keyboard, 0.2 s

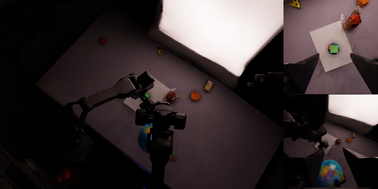R 77 990 230, 7 74 67, 99 0 -10, 50. L 6 1203 364, 28 94 18, 53 1 -85, 85. Camera 1297, 0 96 29, 100 0 0

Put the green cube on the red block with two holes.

R> x1 L> a4 r8 s2
